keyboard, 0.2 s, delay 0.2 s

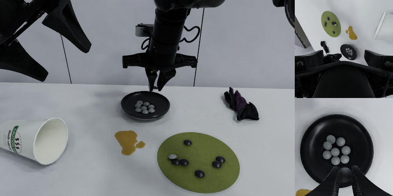R 21 256 485, -12 95 27, 98 7 20, 14. L -136 134 340, 59 78 20, -81 55 21, 100. Camera 337, 1 52 86, 100 -1 0

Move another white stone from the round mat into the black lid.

R> a1 f12 w7 i3 q2 j1 x6
